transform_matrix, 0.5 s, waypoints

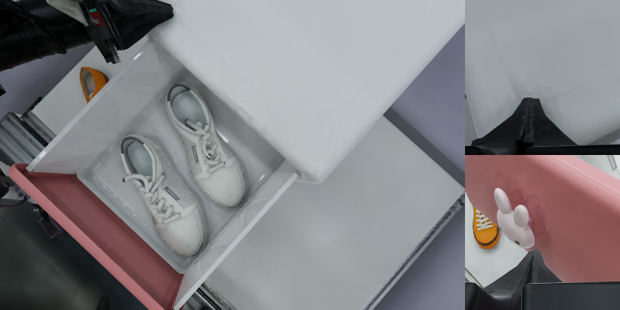R 102 -4 443, 73 68 -10, 68 -73 2, 0. L 457 192 508, 90 -40 -15, -41 -91 -2, 0. Camera 364 -12 870, 4 4 -100, 68 -74 0
right matrix: 0.061 0.681 0.730 0.102 0.080 -0.732 0.676 -0.004 0.995 0.018 -0.099 0.443; gripper: 0.000
left matrix: 0.127 -0.411 0.903 0.457 -0.077 -0.912 -0.404 0.192 0.989 -0.018 -0.147 0.508; gripper: 0.000

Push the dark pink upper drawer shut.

right matrix: 0.072 0.623 0.779 0.105 0.075 -0.782 0.618 0.001 0.995 0.014 -0.103 0.411
left matrix: 0.226 -0.409 0.884 0.462 -0.089 -0.912 -0.400 0.193 0.970 0.012 -0.243 0.480
